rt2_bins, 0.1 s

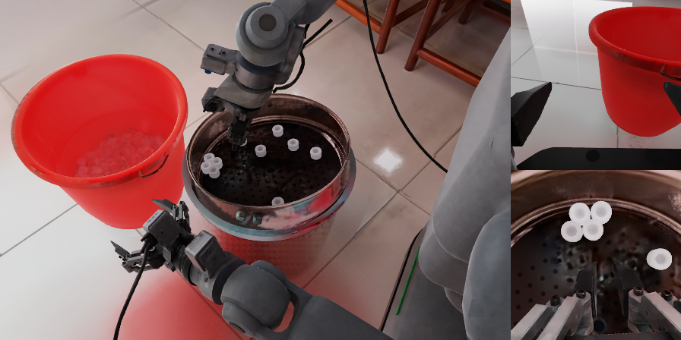R 459 -50 332, 17 12 -98, 25 -96 -7, 18. L 534 193 363, 94 -18 -29, -17 -98 4, 101. Camera 157 439 1078, 26 -51 -82, -89 -45 0

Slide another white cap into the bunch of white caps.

0 122 123 129 129 128 139 224 128 128 128 128 128 128 0
